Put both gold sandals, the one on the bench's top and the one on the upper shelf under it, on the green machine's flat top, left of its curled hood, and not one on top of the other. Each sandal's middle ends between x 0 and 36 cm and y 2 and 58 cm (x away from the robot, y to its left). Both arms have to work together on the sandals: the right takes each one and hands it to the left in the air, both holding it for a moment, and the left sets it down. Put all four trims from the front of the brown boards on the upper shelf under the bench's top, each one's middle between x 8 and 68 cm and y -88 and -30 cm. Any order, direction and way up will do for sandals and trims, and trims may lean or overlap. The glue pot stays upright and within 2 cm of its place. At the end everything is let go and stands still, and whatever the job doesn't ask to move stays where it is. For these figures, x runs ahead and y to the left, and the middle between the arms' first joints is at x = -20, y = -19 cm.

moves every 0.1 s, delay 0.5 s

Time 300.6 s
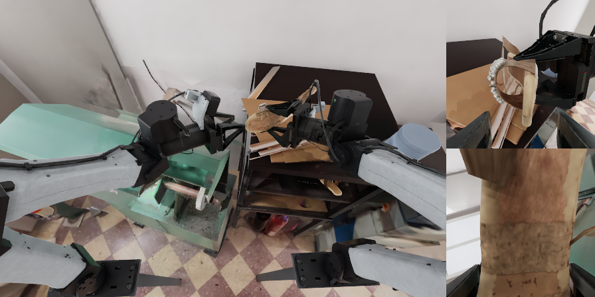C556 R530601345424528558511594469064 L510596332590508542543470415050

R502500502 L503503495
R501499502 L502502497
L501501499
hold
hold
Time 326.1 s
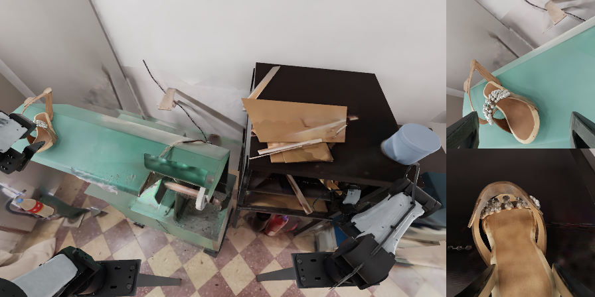C556 R633721341501539592600502498040 L378601327498551586573559466068

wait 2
R500491495502500500490
R499482490504500500490
R489476481503495501490
R482472475502490502490
R473462471501482500490 L506492507502504503500
R466453469502476496490 L512484514505508507500
R461448470505474492490 L522470525509515512500
R460447472508473489490 L531460534512520517500
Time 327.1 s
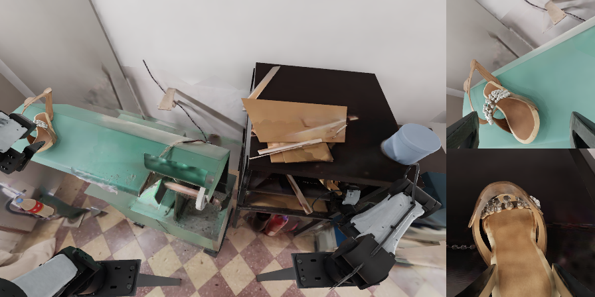C556 R630721337501539592600504497040 L378601327498551586573559466068

R460449475509474488490 L539456539514524518495
R463449478510474487490 L544457539515525518495
R467447484510474487490 L550461537515526518494
R468446487510474488490 L555463535515527517500
R468444490508473489490 L560467532515527517495
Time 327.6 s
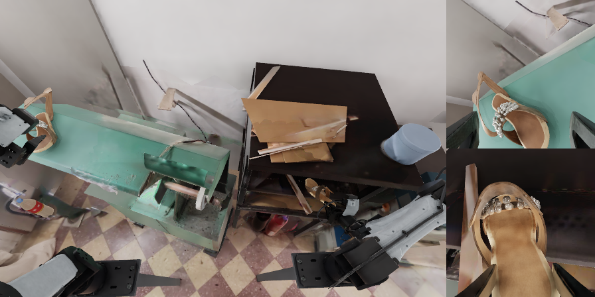C556 R612711321475549583596522516040 L382594333502545589563569464068

R465443490505471491490 L563471530515527516500
R459439491503470493490 L566476527515527515500
R458437492503471494490 L568480525515527514500
R456435494504475497490 L571487522514526512494
R455435495504479499490 L572491519513526511494
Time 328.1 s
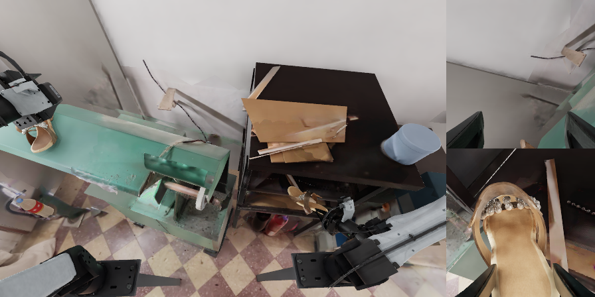C556 R591690309445550567583528548040 L403577350527528592528589465059

R455433501506484501490 L573498515512525510495
R454431506507489503490 L573502513512525510500
R457428516509495506490 L574508509511524509500
R458425523509499510490 L573512507511523508500
R463427531508502514490 L572517502509522507500
